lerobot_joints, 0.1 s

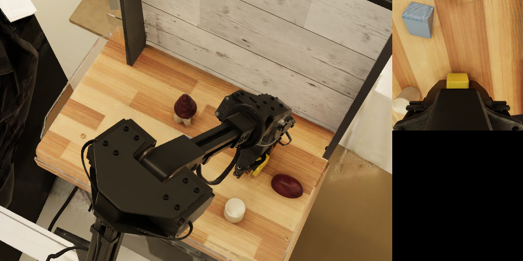R joints -15 22 22 2 47 -94, 308 -78 26, -2 1 -100, 98 -21 -2, 28. Camera 6 -139 864, 33 17 -93, 47 -88 0
{"j1.pos": -14.6, "j2.pos": 22.3, "j3.pos": 22.2, "j4.pos": 1.7, "j5.pos": 46.9, "j6.pos": -93.7, "grip.pos": 55}

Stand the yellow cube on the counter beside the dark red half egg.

{"j1.pos": -14.6, "j2.pos": 22.3, "j3.pos": 22.2, "j4.pos": 1.7, "j5.pos": 46.9, "j6.pos": -93.7, "grip.pos": 91}
